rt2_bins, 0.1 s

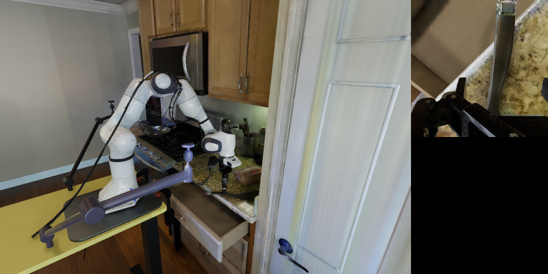R 476 -244 44, -3 -1 -100, 71 71 -3, 87. Camera -232 -983 725, 57 74 -34, 79 -61 0

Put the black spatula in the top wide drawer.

0 128 128 129 128 128 128 0
